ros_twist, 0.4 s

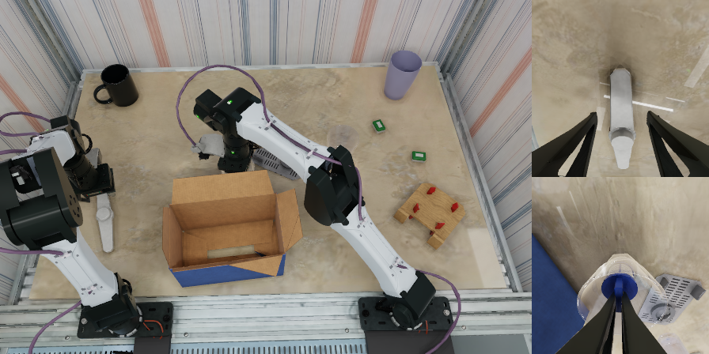R 341 62 82, 4 4 -100, 97 -26 2, 8. L 304 414 30, 2 1 -100, 26 -97 -1, 60. Camera -169 -2 936, 50 0 -87, -2 -100 -1

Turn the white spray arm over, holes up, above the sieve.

right_twist: {linear: {x: 0.000, y: -0.002, z: 0.000}, angular: {x: 0.00, y: 0.00, z: 0.00}}
right_gripper: {position: 0.000}
left_twist: {linear: {x: 0.003, y: 0.001, z: -0.001}, angular: {x: 0.01, y: -0.01, z: 0.00}}
left_gripper: {position: 0.060}
